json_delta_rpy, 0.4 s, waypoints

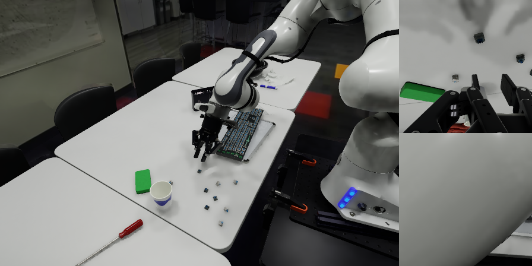R 483 17 86, 8 57 -82, -98 21 5, 34. Camera 154 567 689, 41 -68 -60, -87 -50 -2

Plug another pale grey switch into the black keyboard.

{"arm": {"position": {"x": 58.4, "y": 91.0, "z": -27.8}, "rotation": {"roll": -13.8, "pitch": 0.8, "yaw": -13.8}, "grip": 0.38}}
